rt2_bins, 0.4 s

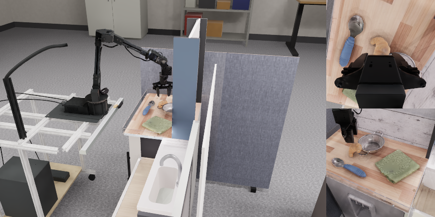R 293 98 80, 0 1 -100, 93 37 0, 44. Camera 567 -1086 660, -20 86 -48, 97 23 0

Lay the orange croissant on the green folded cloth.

0 126 135 124 128 128 152 29
